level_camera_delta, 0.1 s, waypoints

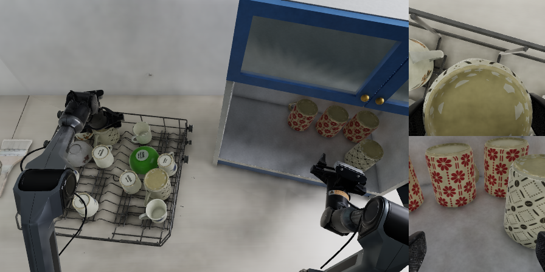R 466 746 359, 40 26 88, 90 6 -42, 99. L -320 783 505, -6 96 27, 98 1 21, 87. Camera 871, 4 85 52, 100 -4 0

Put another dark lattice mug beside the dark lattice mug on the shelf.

R441489516501475503501 L500495502501500500477
